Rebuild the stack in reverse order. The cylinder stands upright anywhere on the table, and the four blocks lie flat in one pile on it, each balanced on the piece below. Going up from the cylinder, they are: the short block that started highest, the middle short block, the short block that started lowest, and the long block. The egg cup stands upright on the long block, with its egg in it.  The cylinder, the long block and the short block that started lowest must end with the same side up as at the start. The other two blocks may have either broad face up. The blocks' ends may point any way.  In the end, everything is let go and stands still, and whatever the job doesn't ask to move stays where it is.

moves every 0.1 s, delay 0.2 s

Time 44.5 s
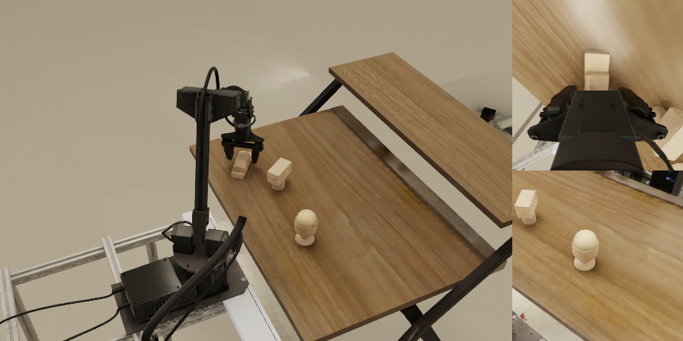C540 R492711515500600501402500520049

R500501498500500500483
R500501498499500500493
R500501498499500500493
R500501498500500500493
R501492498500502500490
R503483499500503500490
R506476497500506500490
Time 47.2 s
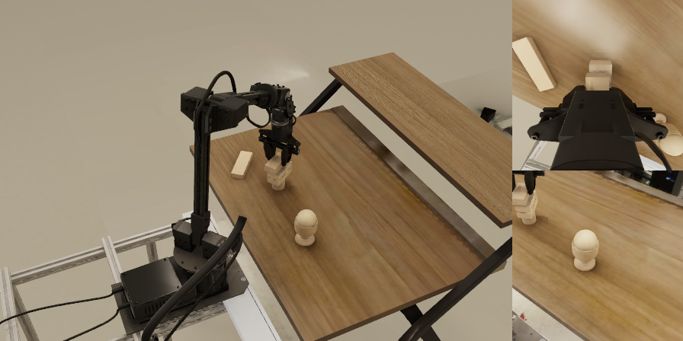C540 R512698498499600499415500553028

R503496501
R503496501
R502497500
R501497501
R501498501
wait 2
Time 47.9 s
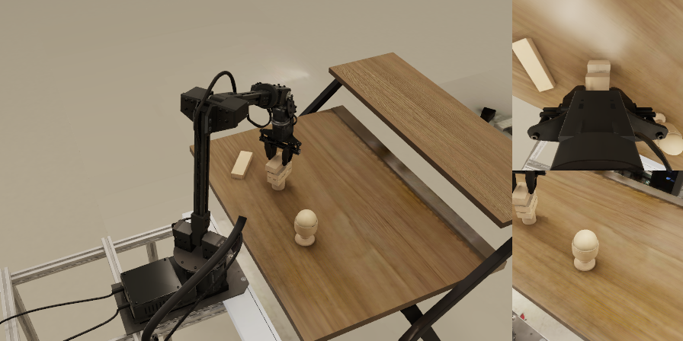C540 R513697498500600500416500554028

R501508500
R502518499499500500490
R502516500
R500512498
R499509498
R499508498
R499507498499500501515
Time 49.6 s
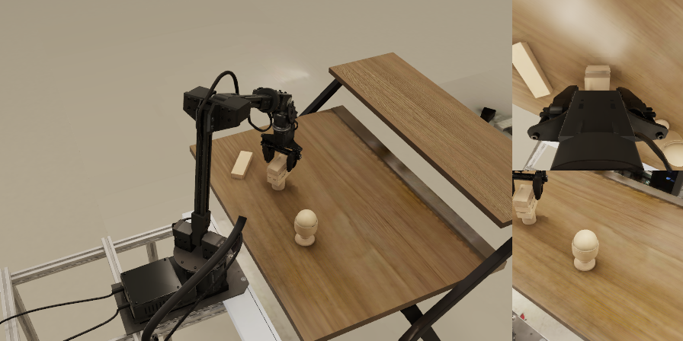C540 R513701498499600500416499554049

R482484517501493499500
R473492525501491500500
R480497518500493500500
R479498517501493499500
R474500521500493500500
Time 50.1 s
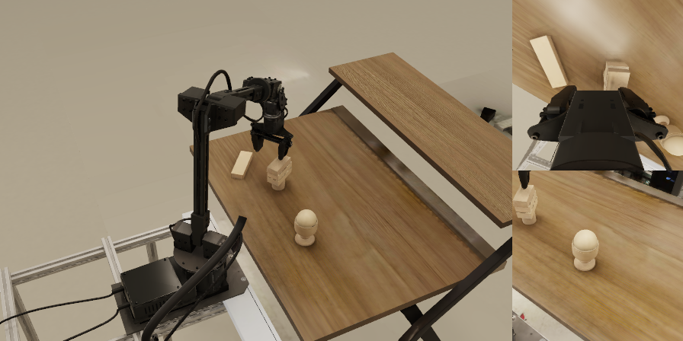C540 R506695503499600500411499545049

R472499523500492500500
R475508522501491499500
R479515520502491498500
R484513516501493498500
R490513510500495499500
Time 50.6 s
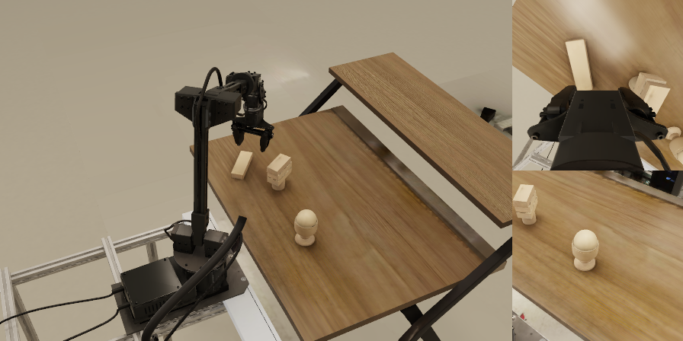C540 R496699512499600500406499535049

R494514506501496499500
R496513504501496499500
R496511502500496499500
R496510501499496499500
R496509500499497499500
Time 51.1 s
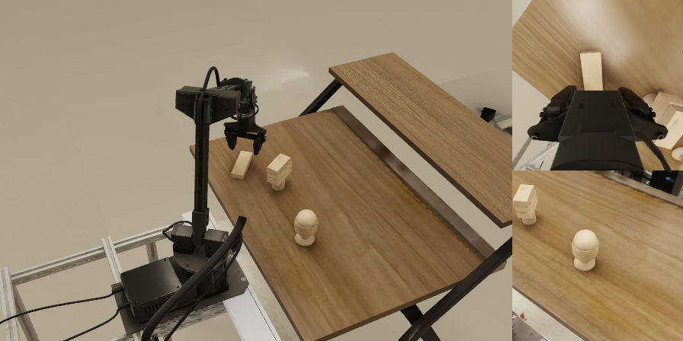C540 R493704516500600502405499530049

R496508501500497499500
R496508500499496500500
R497509500499497500500
R497507500
R497504500
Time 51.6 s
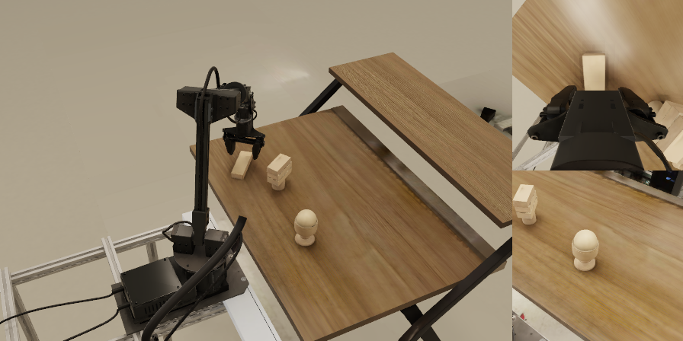C540 R493708516500600502404500526049

R497502500
R497501500
R497500500
R497500500
R497500500
hold
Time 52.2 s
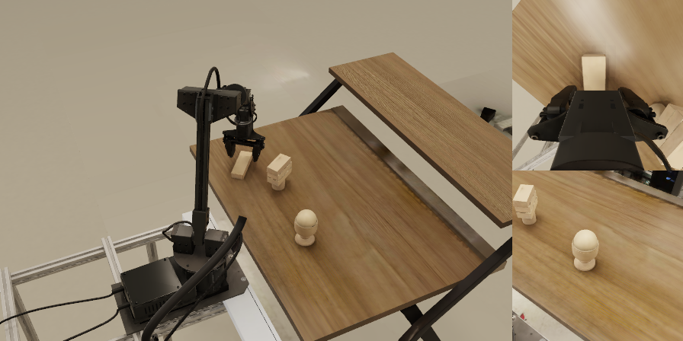C540 R492709516500600501403500526049

hold
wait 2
R499506500
R499512499
R499513498
R499513498
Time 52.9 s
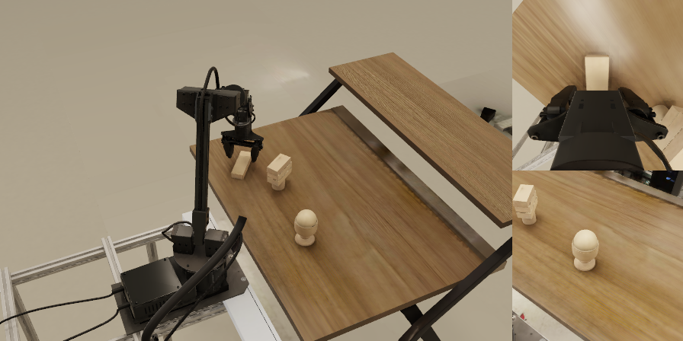C540 R492711516500600502403500525049

R500508499
R500506499
R501503500499500501471
R501502500499500501471
R500500500500500500483
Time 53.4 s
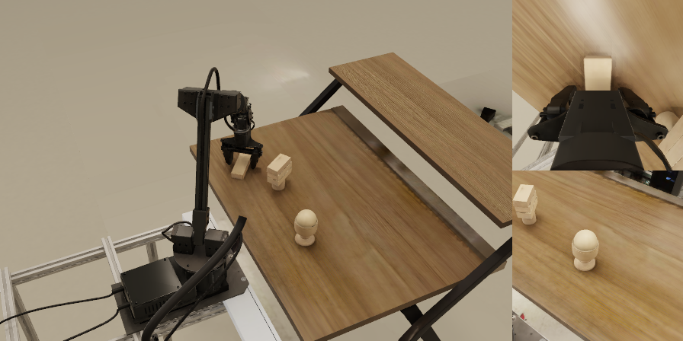C540 R491715515500600501403500525037

R500500500500500500490
R500499500500500501490
R500500500500500501490
R501491501500501500490
R501481502501502500490
R503474501501504500490
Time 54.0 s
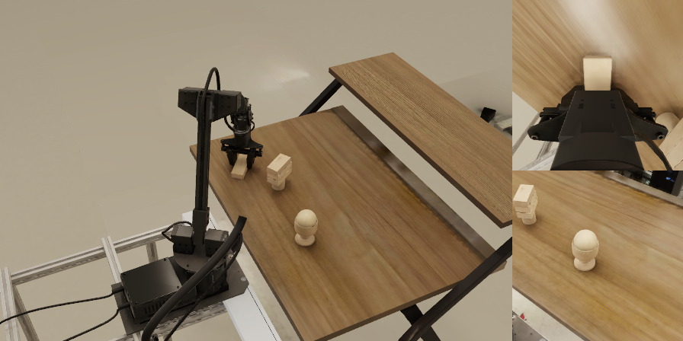C540 R491715515500600501403500524030

R505471500501507500490
R510462500504509499490
R513458496504509499490
R521464488503510500490
R526472483502510500490
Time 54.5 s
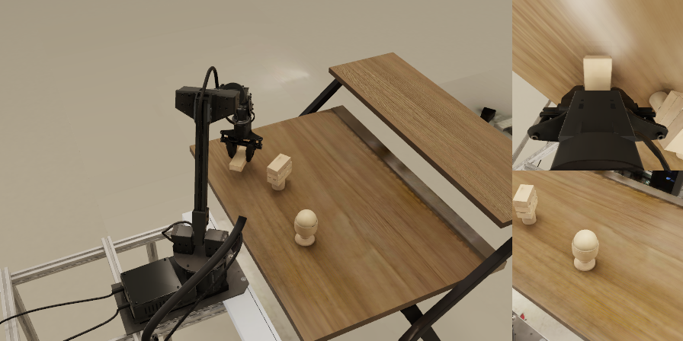C540 R492704512499600497405500533030

R523481483501508500490
R523485483501508499490
R523489482501507500490
R521491483501507500490
R518492485501506500490
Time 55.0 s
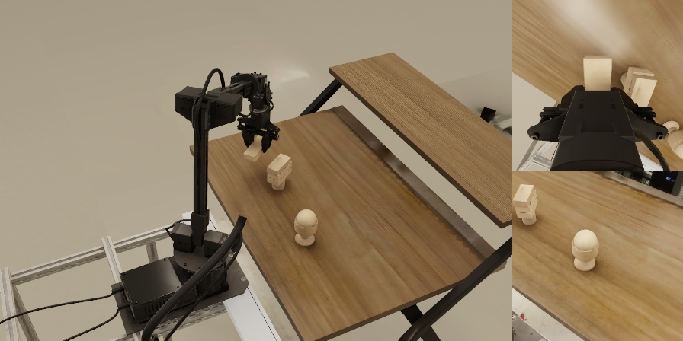C540 R503695505499600500411499545030

R513493488500505500490
R512495490501504499490
R510497492501503499490
R509497493501503500490
R508497495502503500490
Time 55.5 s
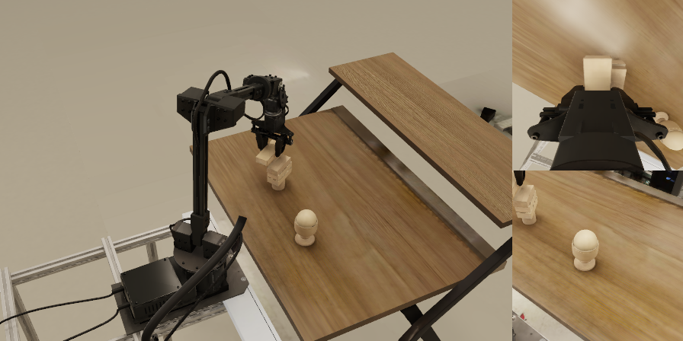C540 R509694500499600500414499551030

R508498494502503499490
R508498494
R508497496501502499490
R506497497
R503497498
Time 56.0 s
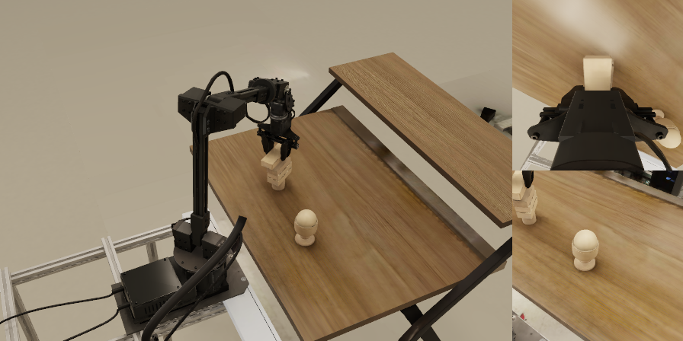C540 R512694498499600500415499553030

R502497499
R502497499
R502497499
R501497500
R501498500
hold
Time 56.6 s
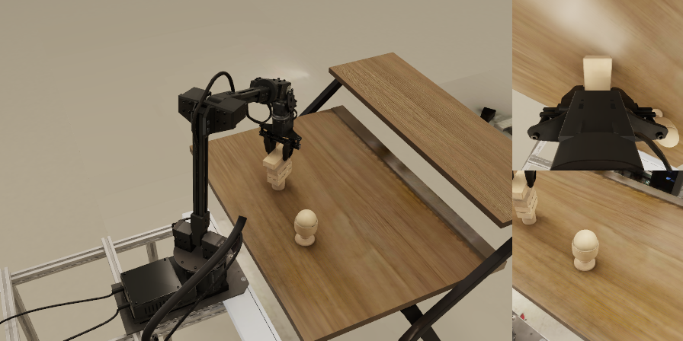C540 R513693498499600500416499554030

hold
R501506499
R501514497498500500490
R499513498
R497510501498499500490
R497507501
R498507500
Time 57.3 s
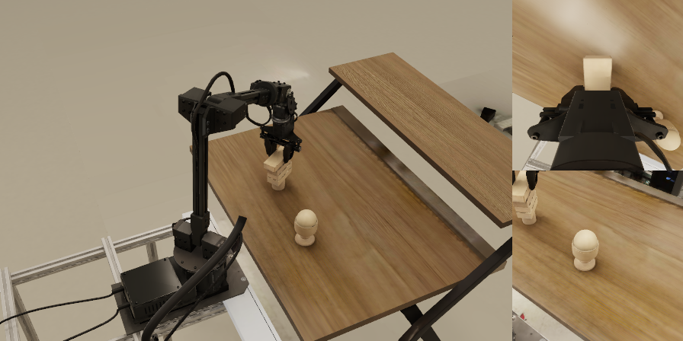C540 R513695497501600502416500554030

R498506499499499501514
R499505500499499501512
R499504500499500500508
R499503500
R498504501
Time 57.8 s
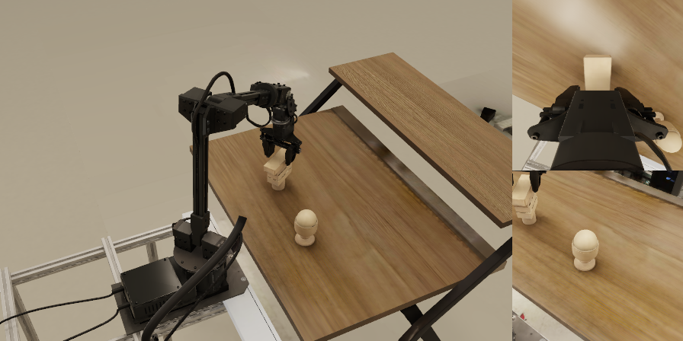C540 R513696497501600502416500554041

R499504500
R499494500500499500509
R499484501501500500509
R501481494501503500505
R502483487500506500500
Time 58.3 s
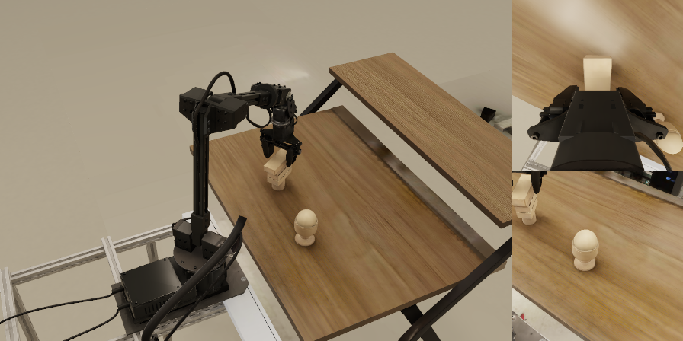C540 R513697496499600499416500554049

R505485480502509499500
R508489473503512498500
R508494465502513499500
R508497462501513499500
R506498470501511499500
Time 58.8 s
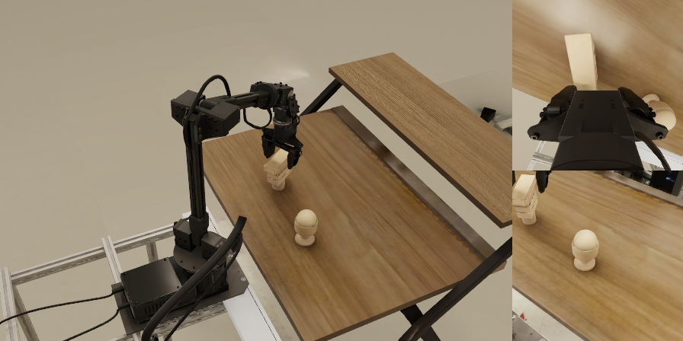C540 R514692486499600500423500564049

R506498471501511499500
R507499467501511499500
R506499468501511499500
R506500469501511498500
R506500471501510498500
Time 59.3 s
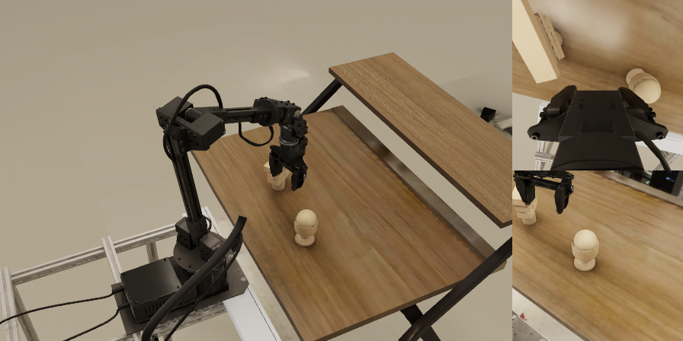C540 R516692470499600499437500577049

R506500474501509499500
R505500479501507499500
R503499487500505499500
R502500490501504499500
R502501489501504499500
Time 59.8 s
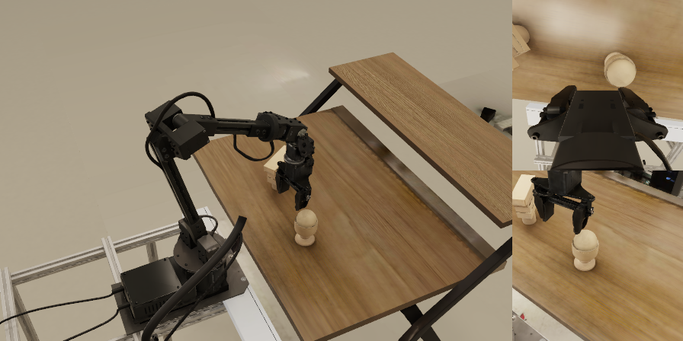C540 R518693460500600500446500584049

R502501489501504499500
R502500492501504499500
R502501492500504499500
R502501492501503499500
R502500492501503499500
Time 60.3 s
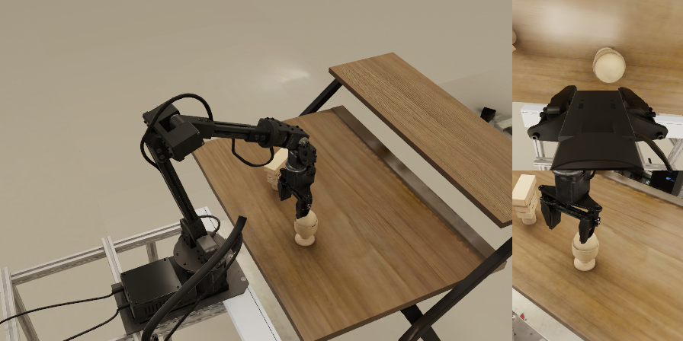C540 R518695455500600500451500587049

R502500493
R501499497
R500499498
R501498499
R501498500
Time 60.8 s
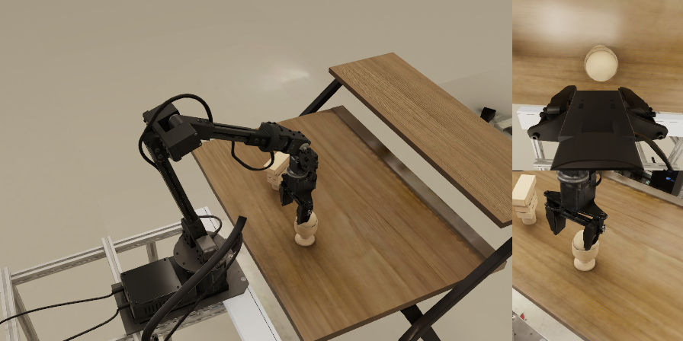C540 R519695453500600500453500588049

R501498499
R501498499
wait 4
R499510498
R499520496499501501500
R499523497498500503500
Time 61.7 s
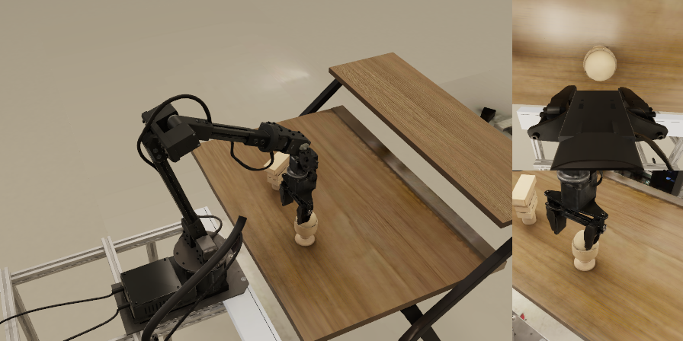C540 R519696453502600501453500588049

R500521501
R506515504500499501500
R510510506
R512505507
R513504507
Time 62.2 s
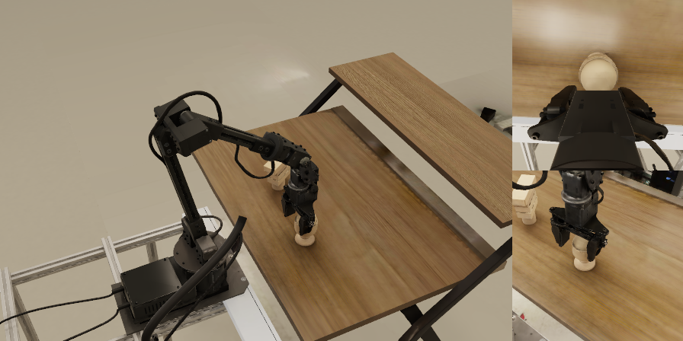C540 R521704453501600500452500588049

R512501507
R509501505499500501500
R506501503499501501488
R504500503500501501488
R502500502500500501491
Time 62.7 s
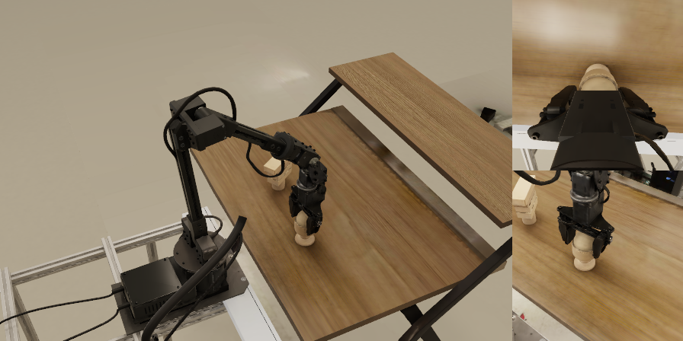C540 R525705455501600500452501588047

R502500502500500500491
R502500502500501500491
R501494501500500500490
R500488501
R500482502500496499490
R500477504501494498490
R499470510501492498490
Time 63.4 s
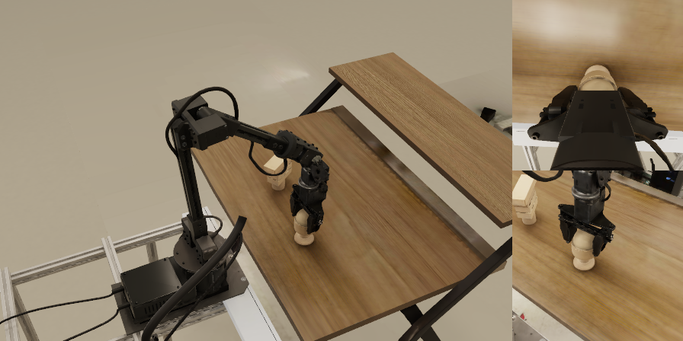C540 R524703455498600498451500587047

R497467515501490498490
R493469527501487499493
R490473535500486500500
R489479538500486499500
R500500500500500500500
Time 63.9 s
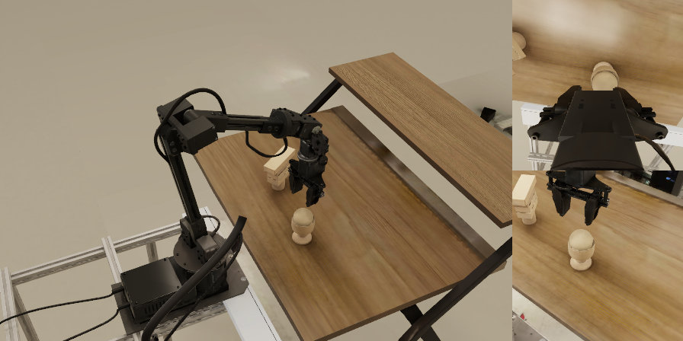C540 R523688464499600499437500578037

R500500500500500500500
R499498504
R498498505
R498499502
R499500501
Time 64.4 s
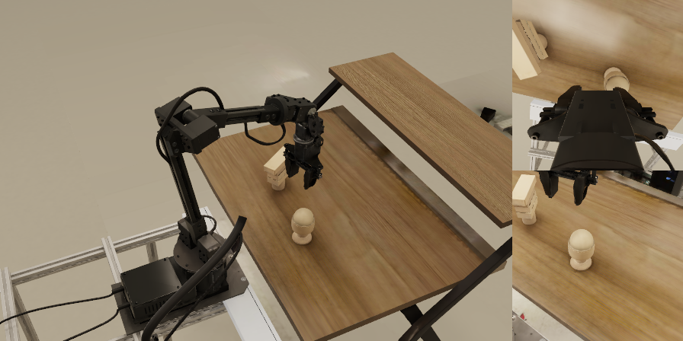C540 R522686467500600500434500576037

R499500501
R498501497500501499513
R497503492501503499513
R495506486501505499507
R493509483500506500500
R494509480500508499500
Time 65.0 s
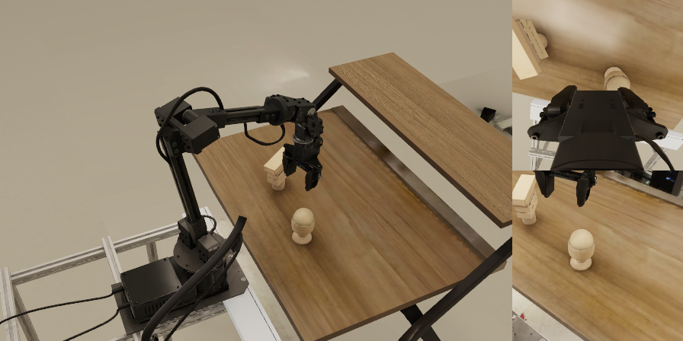C540 R521687466500600500436500577049

R494509480500508499500
R494508482500507500500
R496505488500505499500
R497506491500504499500
R497507492500503499500
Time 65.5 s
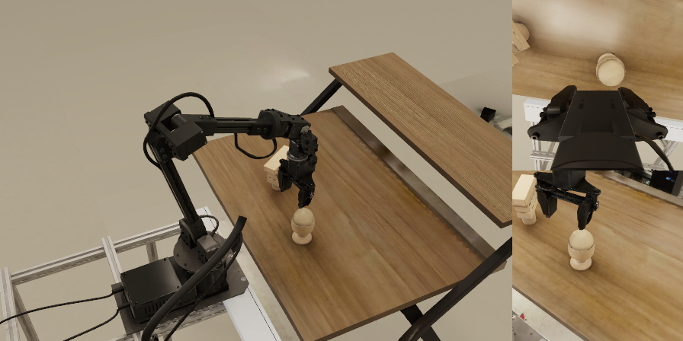C540 R519691459499600500444500583049

R497507491500503500500
R497506491500504500500
R498506492500504499500
R497506492500503499500
R497505493500503500500
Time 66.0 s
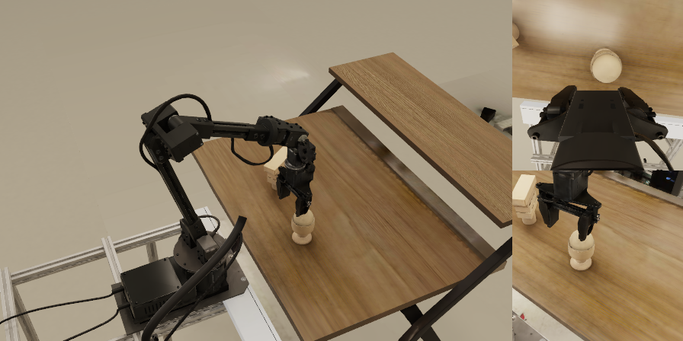C540 R518694456500600500448500585049

R499503495
R499502497
R499502498
R499501498
R499501498
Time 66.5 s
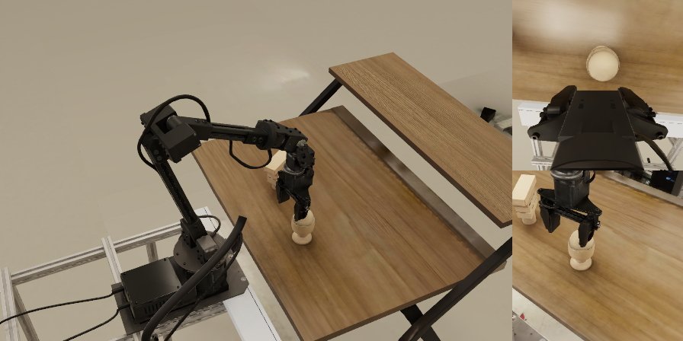C540 R517695455500600500449500586049

R499501498
R499501498
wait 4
R500511497
R501521494
R501524496
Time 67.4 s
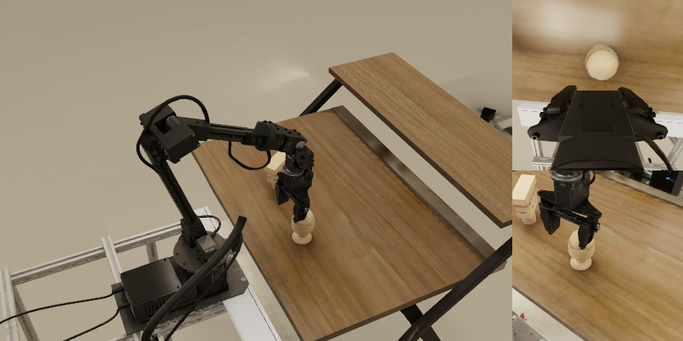C540 R518696454501600501451500587049

R501521500499499502500
R506515504
R511509507500499500500
R513505508
R513502508
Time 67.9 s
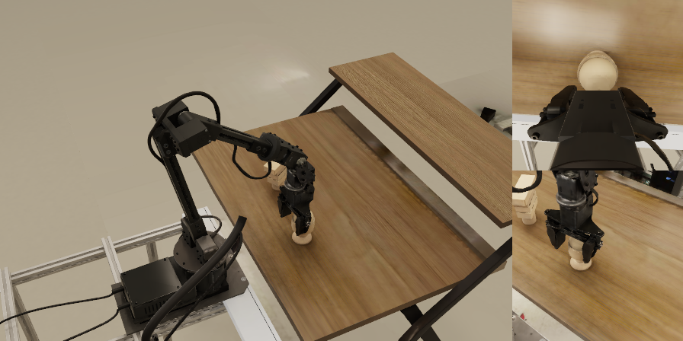C540 R519705454501600500451500587049

R512501508499499501500
R510500506
R506500504499499501488
R503500503500499501488
R502500502500499501491
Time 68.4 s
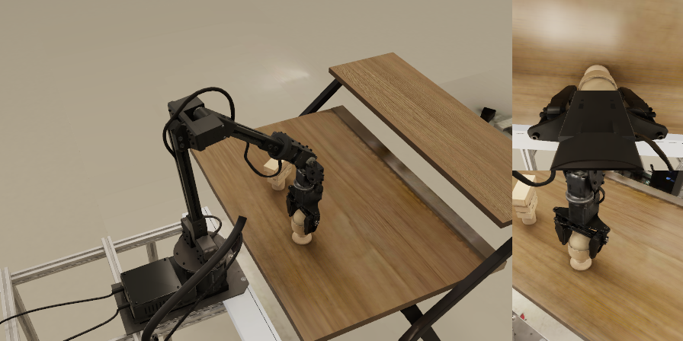C540 R523705456501600500451501587047

R502500502500499500491
R502500502500499500491
R502493502500498500490
R501487501500497500490
R500479502500495499490
R500473504501493499490
R499464512502491497490
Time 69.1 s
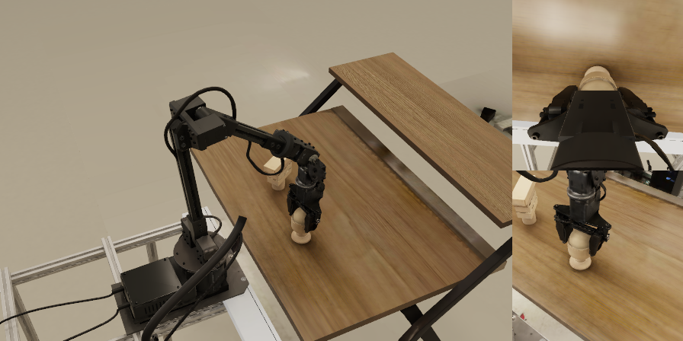C540 R523703456497600498448500586047

R497461518501489497490
R494467527501487498490
R493476532501487499490
R492482530500489499490
R490486532500489500490
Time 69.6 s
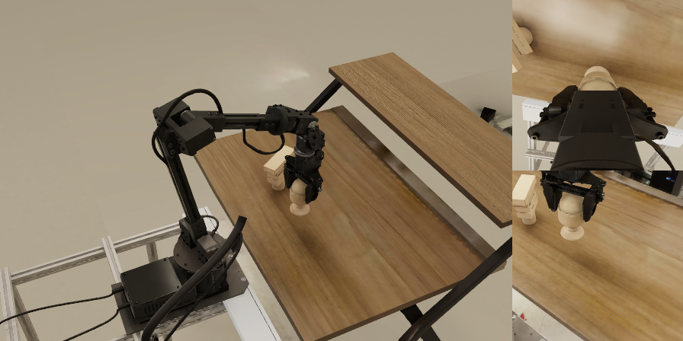C540 R521687465499600499434500575047

R489490535500489500490
R489492536500489500490
R489493535500489500490
R490494532500490500490
R490495528500491500490
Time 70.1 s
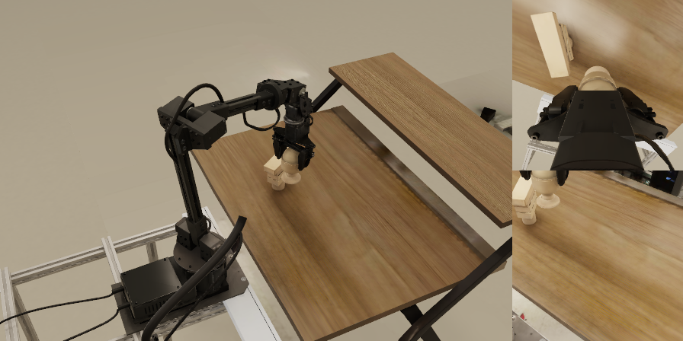C540 R517682481500600500422500562047

R492496523500493500490
R494498515500496500490
R495499513500497500490
R495499512500497500490
R496500511500496500490
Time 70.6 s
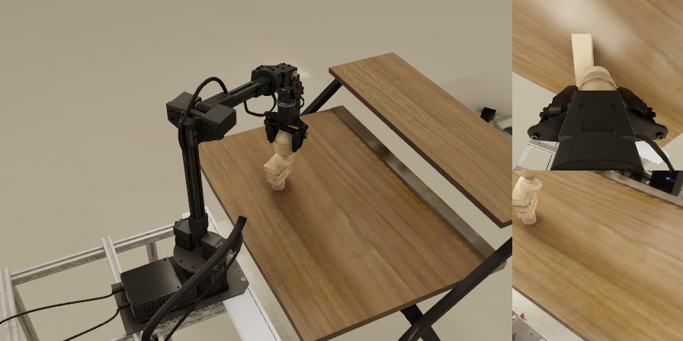C540 R515680490500600500416500554047

R496500510500497500490
R496499510500497500490
R496499509
R496500509500497500490
R497500508
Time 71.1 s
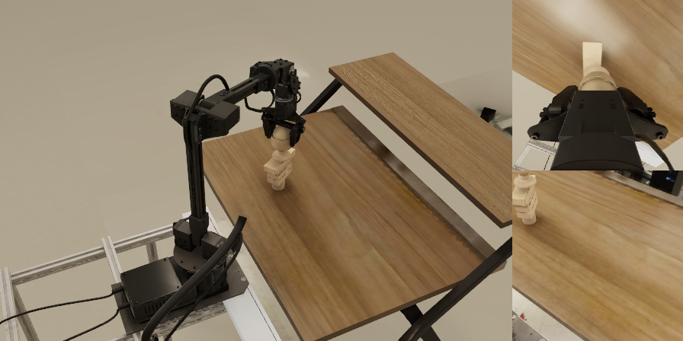C540 R513680495500600500414500550047

R497500505
R498499502
R499498501
R498498502
R498498502
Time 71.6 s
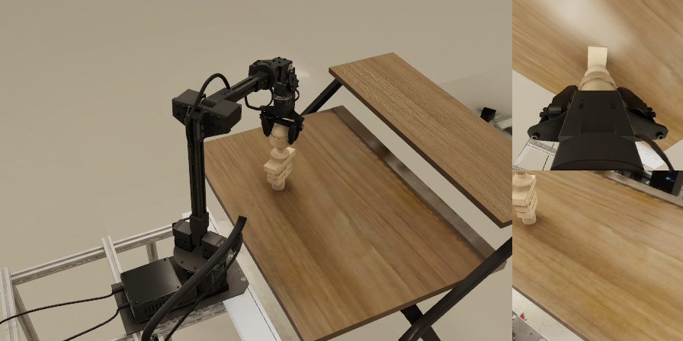C540 R513681496500600500413500549047

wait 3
R500503500
R500506500
R500508500
R499509499
R500508500
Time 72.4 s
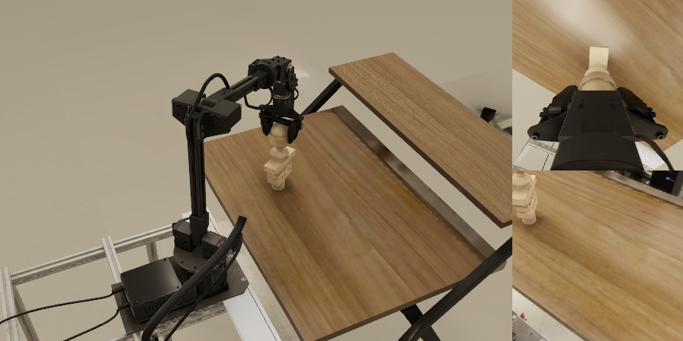C540 R513681497500600500413500549047

R500509499
R499508498
R499507498
R499505499
R499504498
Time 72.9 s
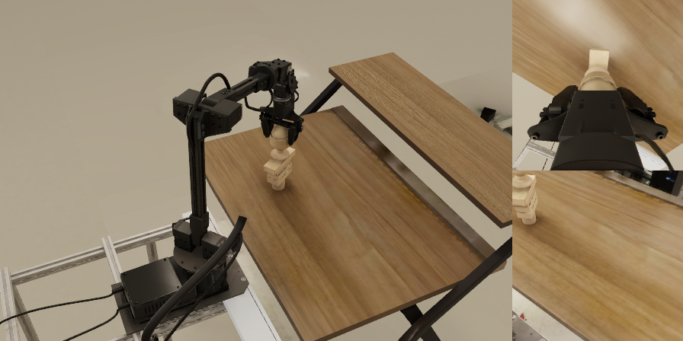C540 R513682497501600501413500549047

R499504498
R499504498
R499503499
hold
hold
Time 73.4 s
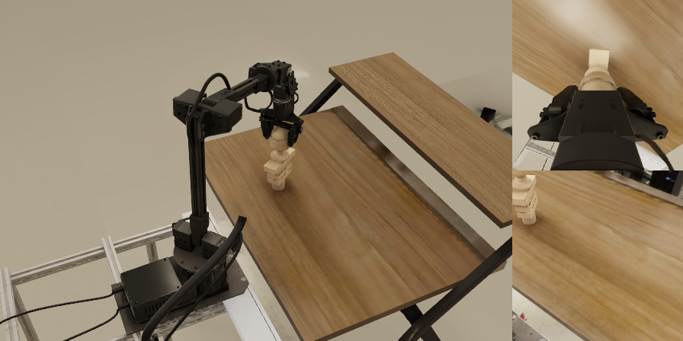C540 R513683497500600500413500549047

hold
hold
R500500500500500499514
hold
hold
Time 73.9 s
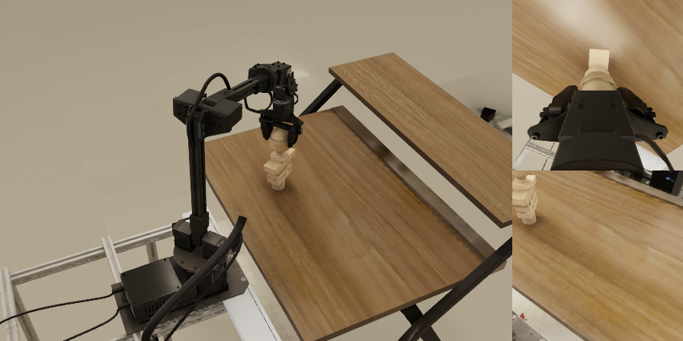C540 R513684497500600500413500549047

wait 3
R500494500
R500489500501500500500
R500484500
R499483500
R501477500
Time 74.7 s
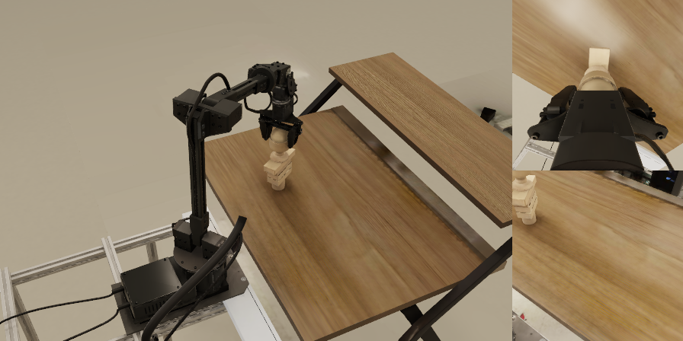C540 R512683496500600498413501548049

R502473498
R500472496
R498474494
R497477493
R497480493
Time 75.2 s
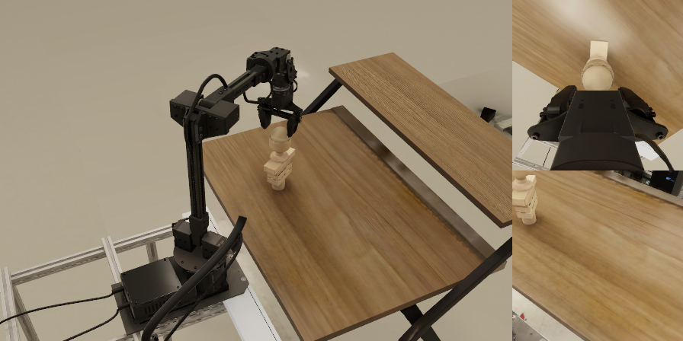C540 R511673495499600498413501549049

R499487496
R501493499
R501495500
R501495500
R501496500
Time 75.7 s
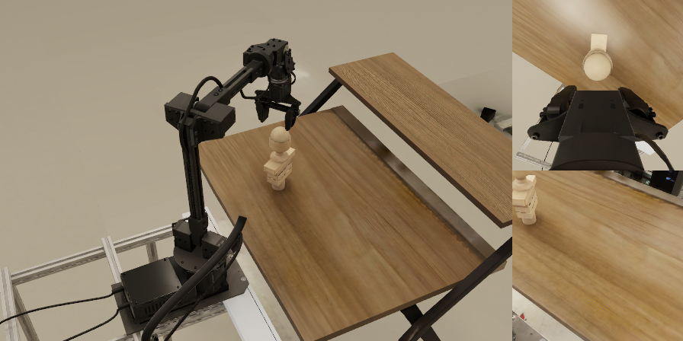C540 R510669493500600499413500549049

R501496500
R501496500
R500497500
hold
hold
hold
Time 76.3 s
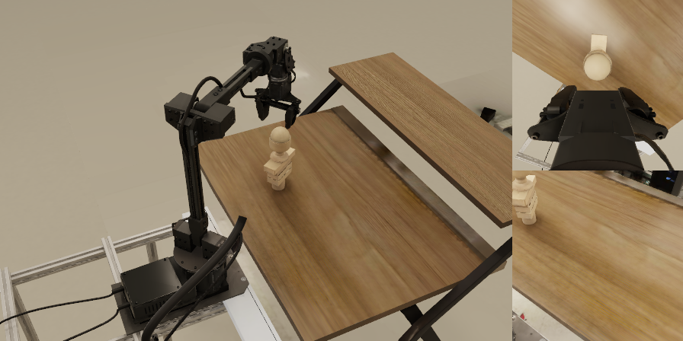C540 R510668493500600500413500549049

hold
hold
hold
hold
hold
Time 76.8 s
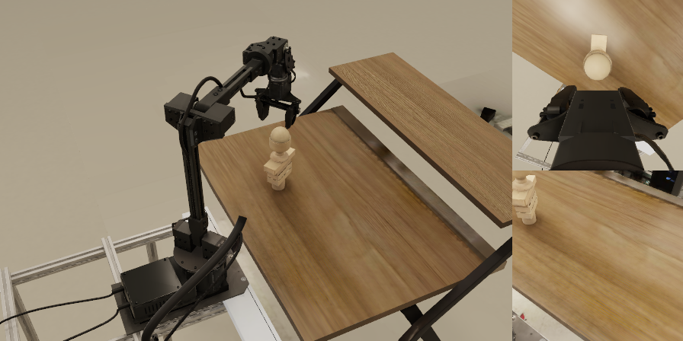C540 R510668493500600500413500549049

hold
hold
hold
hold
hold
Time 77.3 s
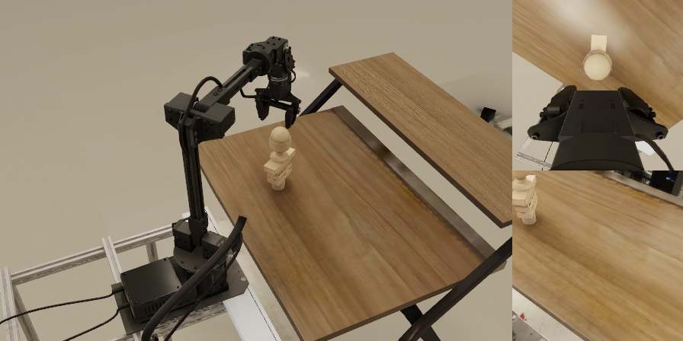C540 R510668493500600500413500549049

hold
